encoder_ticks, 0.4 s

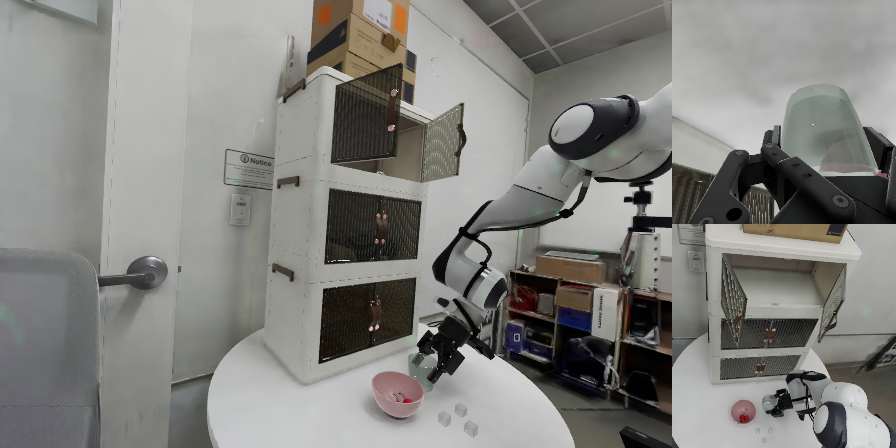R joints -31 53 15 -106 53 145 -137, 585 -61 42, 22 61 -76, -93 37 3, 75. Camera 148 564 442, 82 -57 -2, -57 -82 7
1698,2653,2218,841,2655,3699,486,75

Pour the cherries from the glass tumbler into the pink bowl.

1682,2668,2231,851,2673,3703,457,41
